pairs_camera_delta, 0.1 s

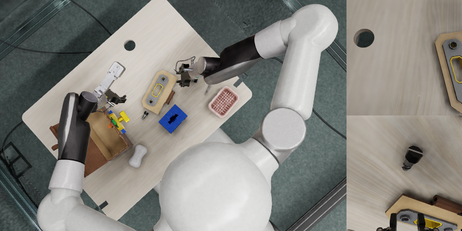R 27 -155 1365, -39 5 92, 2 100 -5, 28. L -225 -92 1325, 25 -26 93, 80 60 -5, 69. Camera 1421, 0 -6 -100

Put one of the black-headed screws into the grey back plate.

R: position x=+37 y=+5 z=+2 rotation rx=-0.1 ry=-0.5 rz=+8.6 grip=+1 | L: position x=+0 y=+0 z=+0 rotation rx=+0.0 ry=+0.0 rz=+0.1 grip=+1
